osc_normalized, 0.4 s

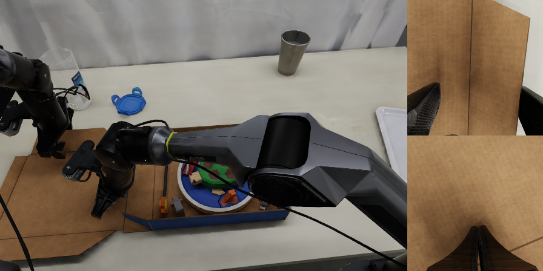R 236 222 16, 14 31 -94, 92 -39 0, 0. L 374 366 40, 6 14 -99, 100 -1 6, 71. Camera -49 37 548, 63 -4 -78, -9 -100 -2

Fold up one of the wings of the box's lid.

[0.000, -0.003, -0.003, 0.000, 0.000, 0.000, 1.00, -0.042, -0.003, 0.063, -0.004, -0.004, -0.001, 0.27]
